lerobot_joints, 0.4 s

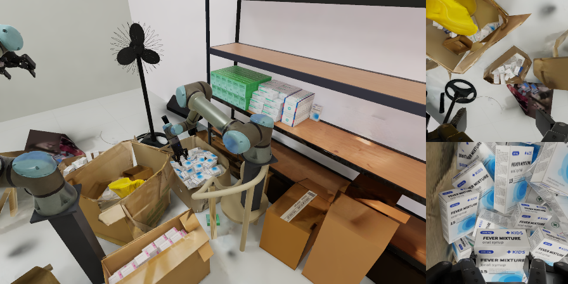R joints 111 -12 69 -118 -94 -186, 497 -161 301, -44 -24 -87, 48 -88 0, 55. L joints 72 -127 111 -103 -83 -15, 371 529 1087, 48 -2 -88, 2 100 -2, 87. Camera -802 60 1399, 77 -27 -57, -33 -94 0
{"right_j1.pos": 110.6, "right_j2.pos": -11.5, "right_j3.pos": 69.1, "right_j4.pos": -117.9, "right_j5.pos": -93.8, "right_j6.pos": -186.0, "right_grip.pos": 63, "left_j1.pos": 71.6, "left_j2.pos": -126.9, "left_j3.pos": 111.1, "left_j4.pos": -102.6, "left_j5.pos": -83.1, "left_j6.pos": -15.0, "left_grip.pos": 99}

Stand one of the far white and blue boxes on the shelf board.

{"right_j1.pos": 104.5, "right_j2.pos": -20.9, "right_j3.pos": 82.6, "right_j4.pos": -125.8, "right_j5.pos": -103.3, "right_j6.pos": -188.9, "right_grip.pos": 17, "left_j1.pos": 71.6, "left_j2.pos": -126.9, "left_j3.pos": 111.1, "left_j4.pos": -102.6, "left_j5.pos": -83.1, "left_j6.pos": -15.0, "left_grip.pos": 99}
